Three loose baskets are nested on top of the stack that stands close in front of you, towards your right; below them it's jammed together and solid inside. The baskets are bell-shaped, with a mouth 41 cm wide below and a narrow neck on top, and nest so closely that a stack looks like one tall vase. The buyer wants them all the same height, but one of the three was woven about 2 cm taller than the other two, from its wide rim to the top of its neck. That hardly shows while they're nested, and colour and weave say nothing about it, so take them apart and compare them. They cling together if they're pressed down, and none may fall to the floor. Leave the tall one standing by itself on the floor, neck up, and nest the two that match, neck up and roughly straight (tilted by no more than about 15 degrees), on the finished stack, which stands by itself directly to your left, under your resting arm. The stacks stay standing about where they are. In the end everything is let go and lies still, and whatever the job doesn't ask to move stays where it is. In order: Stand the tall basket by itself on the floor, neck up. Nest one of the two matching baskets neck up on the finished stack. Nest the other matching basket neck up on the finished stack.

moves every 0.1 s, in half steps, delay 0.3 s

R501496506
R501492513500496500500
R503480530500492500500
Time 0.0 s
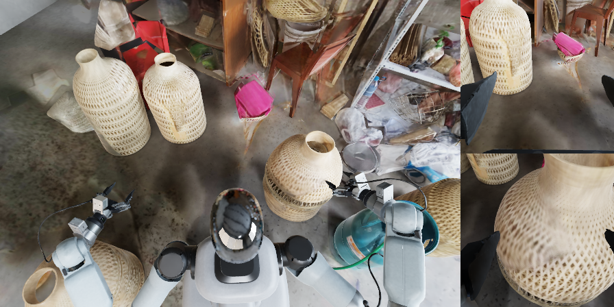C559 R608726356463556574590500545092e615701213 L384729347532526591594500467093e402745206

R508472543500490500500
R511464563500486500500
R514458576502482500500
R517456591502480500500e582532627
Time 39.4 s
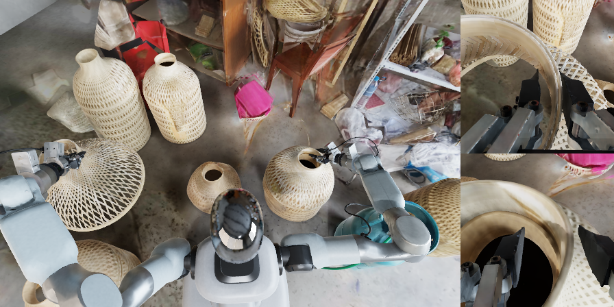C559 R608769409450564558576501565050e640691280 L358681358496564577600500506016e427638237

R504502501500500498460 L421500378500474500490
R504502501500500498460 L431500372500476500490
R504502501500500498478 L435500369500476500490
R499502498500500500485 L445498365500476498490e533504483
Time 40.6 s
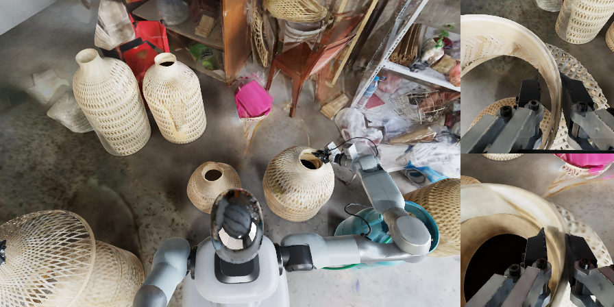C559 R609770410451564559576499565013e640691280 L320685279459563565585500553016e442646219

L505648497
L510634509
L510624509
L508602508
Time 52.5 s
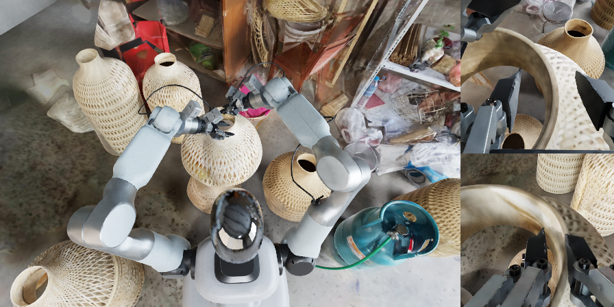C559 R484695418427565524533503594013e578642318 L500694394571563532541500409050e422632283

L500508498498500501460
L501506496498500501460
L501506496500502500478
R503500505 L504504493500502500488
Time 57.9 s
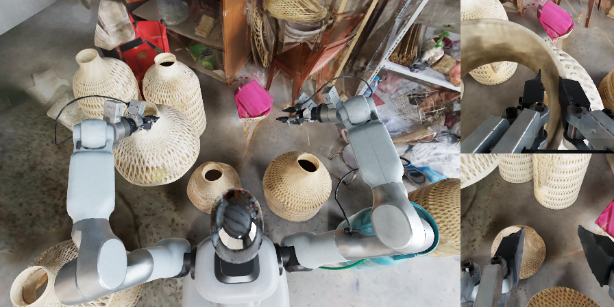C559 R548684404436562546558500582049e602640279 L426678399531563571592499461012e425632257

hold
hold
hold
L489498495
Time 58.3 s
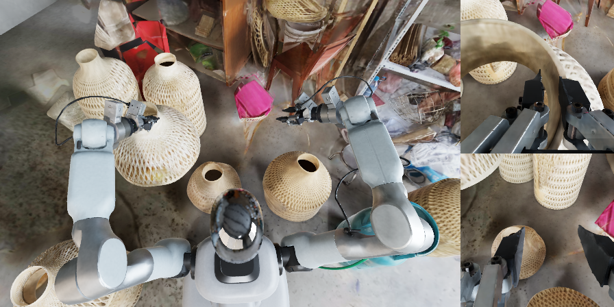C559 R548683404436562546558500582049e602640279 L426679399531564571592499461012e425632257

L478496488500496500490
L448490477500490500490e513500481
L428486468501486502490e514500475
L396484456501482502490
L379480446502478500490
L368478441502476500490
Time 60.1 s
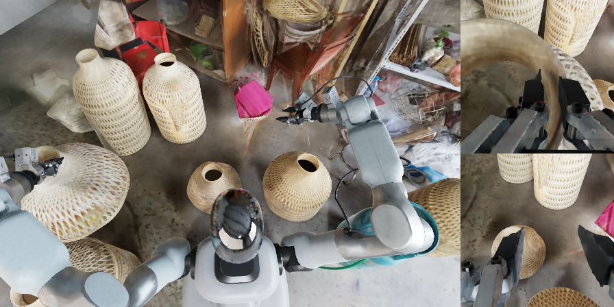C559 R548683404436562546558500582049e602640279 L349670346490565576599499514012e431636238

L430492365500474502490
L443494362500474500490
L450492362502476500490
L456496359501476502490e525506481
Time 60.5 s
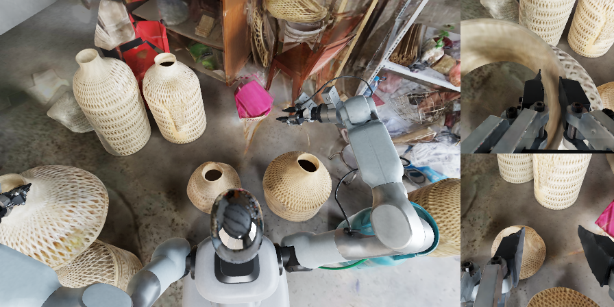C559 R548683404436562546558500582049e602640279 L333669321477564573595500530012e435638233

L459502358500476502490e524504487
L465530366500478500490
L466554372500478500490
L476596404500484500490
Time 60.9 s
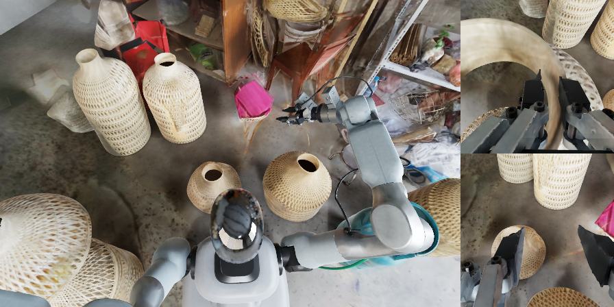C559 R548683404436562546558500582049e602640279 L324669292465564568589500546012e439640227

L486622439500490500490
L498644475e505522470
L503646495e498522475
L507634504
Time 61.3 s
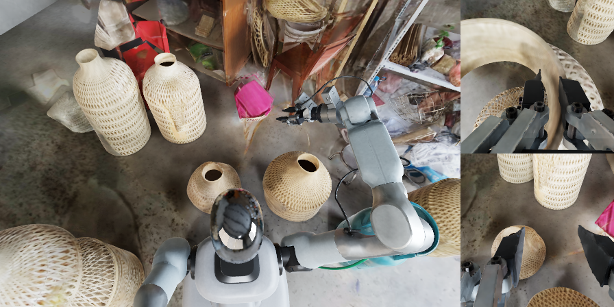C559 R548683404436562546558500582049e602640279 L317682268454564562581501558012e442645220

L509624506
L506604508
L507590506
L505568505
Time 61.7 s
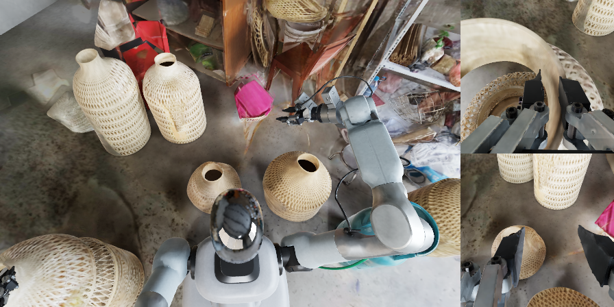C559 R548683404436562546558500582049e602640279 L316709266454564562581501559012e442650214

L503556505
L501536504
L501522504
L500508502
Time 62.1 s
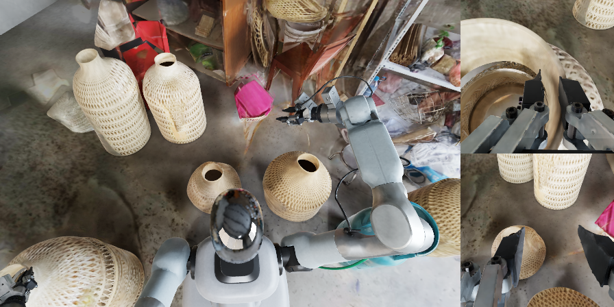C559 R548683404436562546558500582049e602640279 L317726266455564562581500559012e439655209

L500504502
hold
hold
L500506502
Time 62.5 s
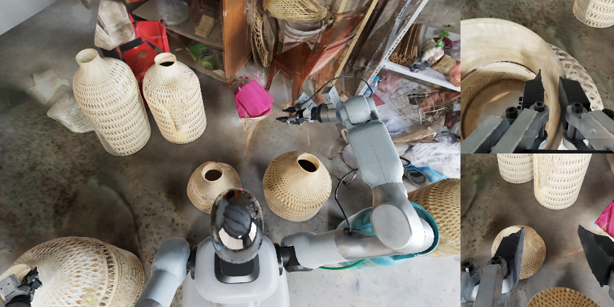C559 R548683404436562546558500582049e602640279 L317730266455564562581500559012e438656208

L500510502
L501512502
L501512502
L501512502
L500512502e494494507
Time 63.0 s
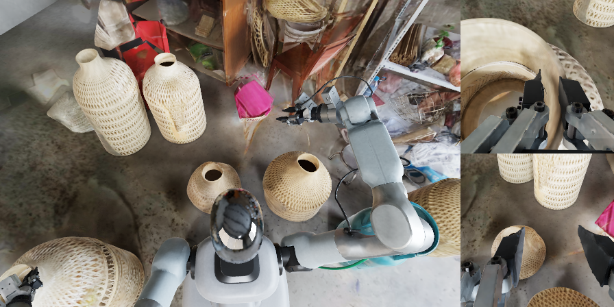C559 R548683404436562546558500582049e602640279 L317731266455564562581500559012e438656208

L500508502e496490509
L502510500
L502514500
L500500500
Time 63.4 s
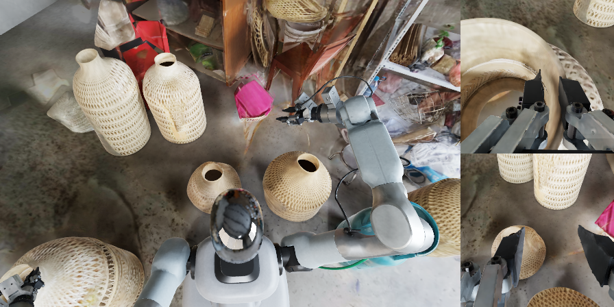C559 R548683404436562546558500582049e602640279 L317733266454564562581500559012e437656208

hold
hold
hold
L500502500500500500539
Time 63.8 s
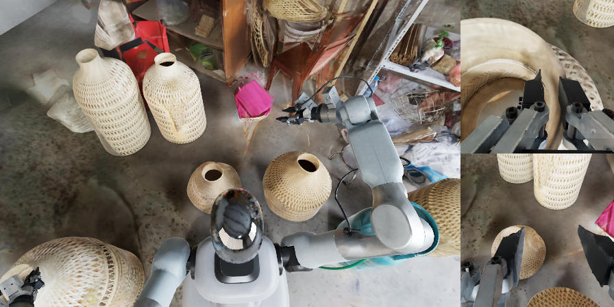C559 R548683404436562546558500582049e602640279 L317733266455564562581500559012e437656209

L500502500500500502539
L500502500500500500534
L502502500500500500515
hold
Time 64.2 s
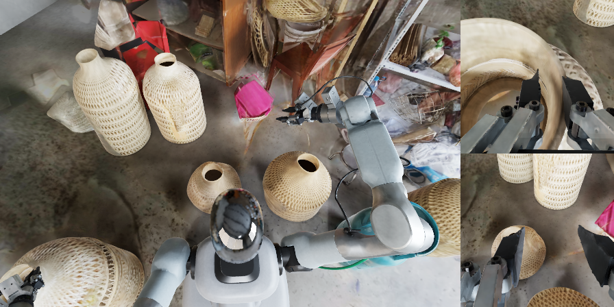C559 R548683404436562546558500582049e602640279 L317733266454564562581501559026e437656209

hold
hold
hold
L500490500
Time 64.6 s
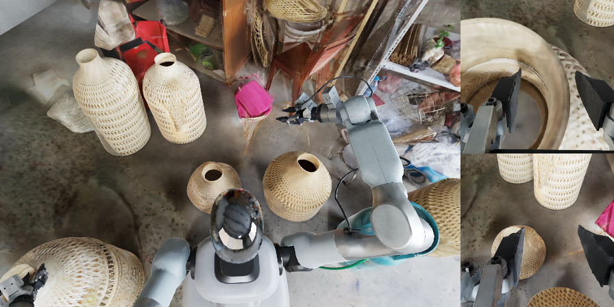C559 R548683404436562546558500582049e602640279 L317733266454564562581501559050e437656209

L500482500
L500456502502502500500
L498436500503504503500
L495412497
L495400497501504502500
L494406499
L491420496503502503500
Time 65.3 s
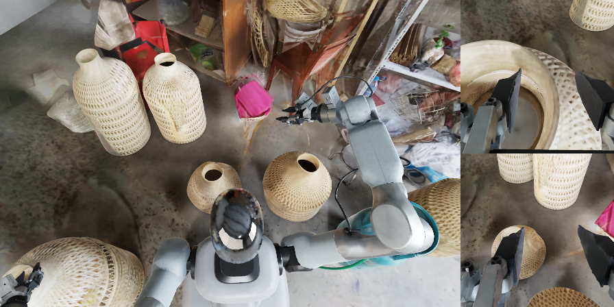C559 R548683404436562546558500582049e602640279 L318724267456563564582500557050e439654210

L495446497
L495466497
L500484500
L500490500
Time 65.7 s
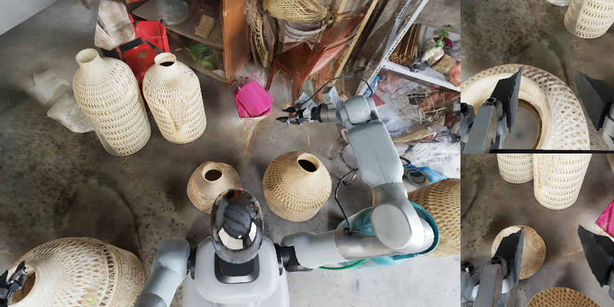C559 R548683404436562546558500582049e602640279 L317707267457561566584500555050e441651213

L498496500
L498496501
hold
hold
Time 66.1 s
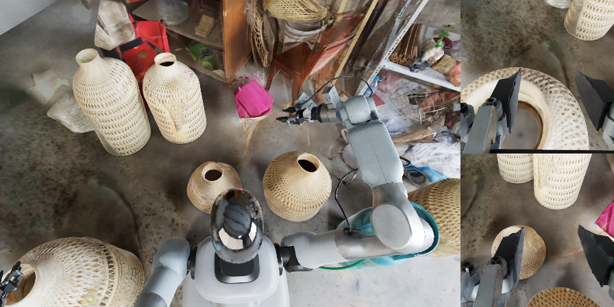C559 R548683404436562546558500582049e602640279 L317704266456561567584500555050e441650214

hold
hold
hold
hold
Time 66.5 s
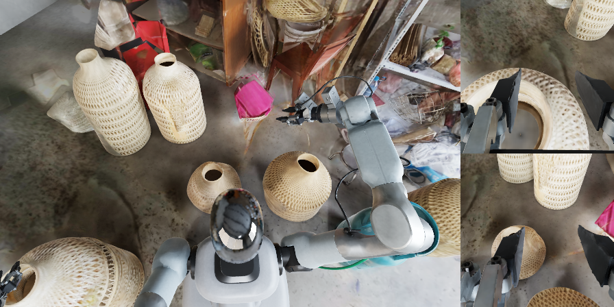C559 R548683404436562546558500582049e602640279 L317704266456561566583500555050e441650214

hold
hold
hold
hold
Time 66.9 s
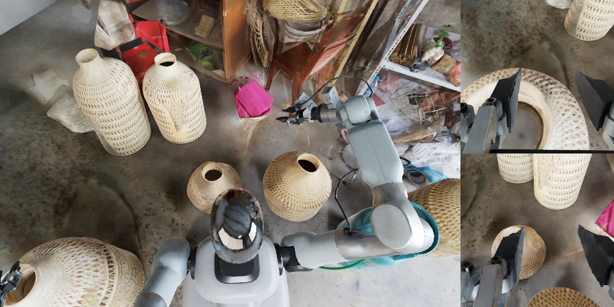C559 R548683404436562546558500582049e602640279 L317704266456561566583500555050e441650214

hold
hold
hold
hold
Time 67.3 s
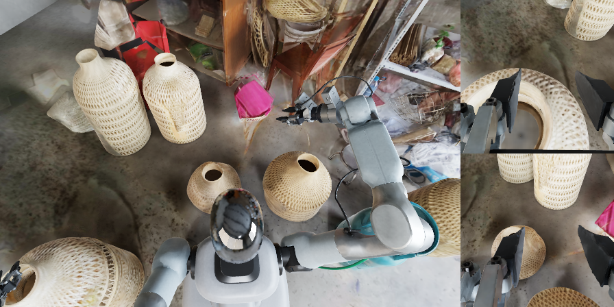C559 R548683404436562546558500582049e602640279 L317704266456561566584500555050e441650214

done
